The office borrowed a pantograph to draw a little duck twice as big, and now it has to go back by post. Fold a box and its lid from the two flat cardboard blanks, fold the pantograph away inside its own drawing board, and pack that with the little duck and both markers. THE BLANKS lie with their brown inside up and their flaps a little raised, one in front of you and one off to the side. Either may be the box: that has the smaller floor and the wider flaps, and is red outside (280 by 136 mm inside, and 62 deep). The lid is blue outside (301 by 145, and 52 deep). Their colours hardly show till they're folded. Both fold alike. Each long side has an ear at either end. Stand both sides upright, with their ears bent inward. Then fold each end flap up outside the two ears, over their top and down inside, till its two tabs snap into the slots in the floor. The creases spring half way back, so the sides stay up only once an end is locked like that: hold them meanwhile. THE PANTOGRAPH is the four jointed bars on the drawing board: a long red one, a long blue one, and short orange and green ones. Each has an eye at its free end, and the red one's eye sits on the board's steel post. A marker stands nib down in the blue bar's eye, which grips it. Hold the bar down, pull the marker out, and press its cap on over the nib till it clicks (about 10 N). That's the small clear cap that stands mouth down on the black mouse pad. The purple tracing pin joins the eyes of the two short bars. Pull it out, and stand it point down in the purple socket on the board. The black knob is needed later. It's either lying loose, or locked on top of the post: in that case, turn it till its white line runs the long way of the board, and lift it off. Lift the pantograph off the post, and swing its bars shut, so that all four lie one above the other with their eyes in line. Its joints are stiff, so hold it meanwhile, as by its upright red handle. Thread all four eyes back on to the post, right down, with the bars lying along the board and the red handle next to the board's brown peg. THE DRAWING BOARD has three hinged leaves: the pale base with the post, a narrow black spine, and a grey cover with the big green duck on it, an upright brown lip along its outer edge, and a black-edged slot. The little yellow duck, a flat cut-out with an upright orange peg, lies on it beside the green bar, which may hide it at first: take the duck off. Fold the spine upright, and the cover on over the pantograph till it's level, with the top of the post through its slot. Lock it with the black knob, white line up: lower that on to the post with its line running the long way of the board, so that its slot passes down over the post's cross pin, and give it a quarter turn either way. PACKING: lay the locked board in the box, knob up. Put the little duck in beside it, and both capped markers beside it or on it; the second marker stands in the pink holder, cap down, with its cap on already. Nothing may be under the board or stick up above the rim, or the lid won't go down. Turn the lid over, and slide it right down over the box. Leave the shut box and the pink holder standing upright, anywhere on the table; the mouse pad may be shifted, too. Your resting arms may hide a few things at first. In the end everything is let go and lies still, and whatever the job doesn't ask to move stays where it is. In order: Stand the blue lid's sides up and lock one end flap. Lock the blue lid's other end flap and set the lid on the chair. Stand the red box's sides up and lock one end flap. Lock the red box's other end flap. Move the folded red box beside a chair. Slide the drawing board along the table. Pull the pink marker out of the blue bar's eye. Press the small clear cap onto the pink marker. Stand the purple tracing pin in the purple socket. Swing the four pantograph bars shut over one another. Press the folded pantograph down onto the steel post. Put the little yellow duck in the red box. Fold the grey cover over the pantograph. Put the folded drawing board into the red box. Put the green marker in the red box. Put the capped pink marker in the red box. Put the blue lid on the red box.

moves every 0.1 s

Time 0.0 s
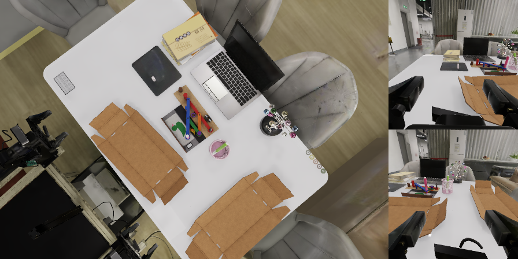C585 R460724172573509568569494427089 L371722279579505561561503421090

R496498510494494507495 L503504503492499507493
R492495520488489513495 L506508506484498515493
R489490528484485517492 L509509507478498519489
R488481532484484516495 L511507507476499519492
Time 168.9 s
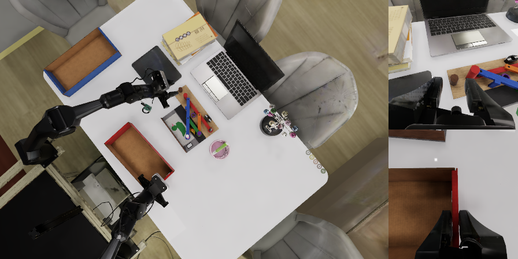C585 R469753216532589531568501426009 L484748319573563525533500405032

R500509497
R500509497
R500509497
R500509497
R500509497
R500509497
R500509497
R500509497
R500509497
R503506491
R506503484498500502493
R513500472
R519497461
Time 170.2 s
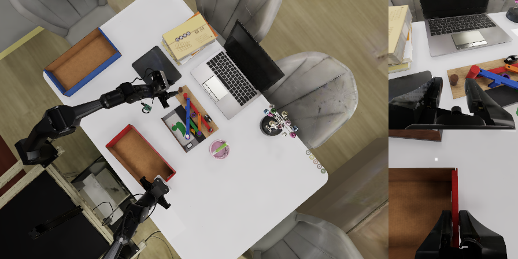C585 R472753212531590531568502427009 L484748319573563525533500405032

R518495460498502501493
R519493461
R520491463500502502493
R520491466
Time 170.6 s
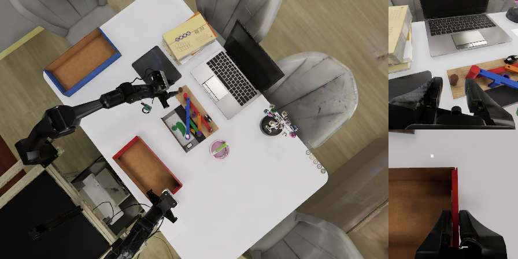C585 R478752199530591528567501426009 L484748319573563525533500405032

R521490468
R523490468
R523490470
R524491471
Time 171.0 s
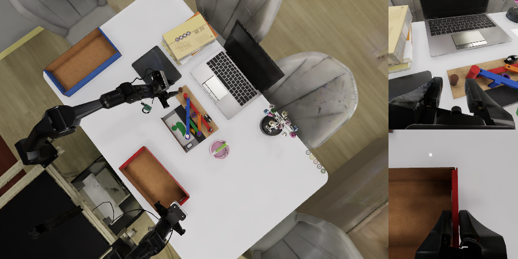C585 R486751188529592528567501426009 L484748319573563525533500405032

R525491472503501501493
R525491475504501501493
R528490476504501501493
R529492475504501501493
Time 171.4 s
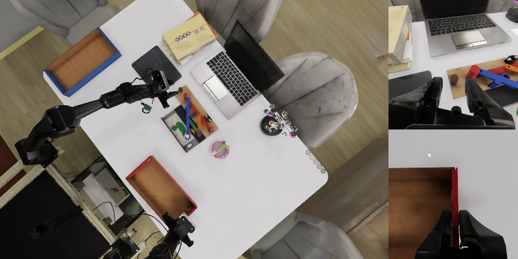C585 R495749178529591529567502426009 L484748319573563525533500405032

R527492477504501501493
R528492478504502501493
R529492478505503501493
R528493479505504501493
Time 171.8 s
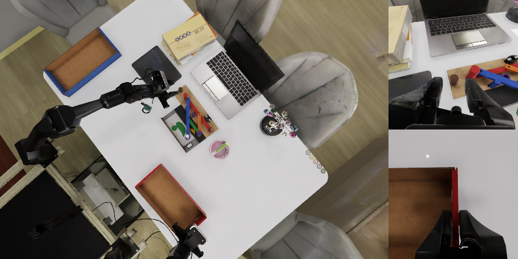C585 R504748168530591529566503425009 L484748319573563525533500405032

R530493479504507500493
R531492479504510500493
R531492480504512500493
R533492480504515499493
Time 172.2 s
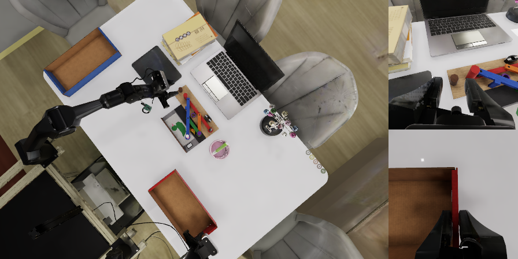C585 R515748160533590527559502419009 L484748319573563525533500405032

R535491480503517499493
R531491483503516498493
R535490483503518497493
R538489483503521496493
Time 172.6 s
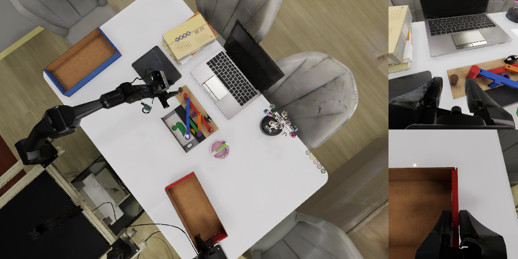C585 R524749153537591520545502411009 L484748319573563525533500405032

R530488489503516496493
R531487490503518495493
R534487491503518495493
R540487493503522495493
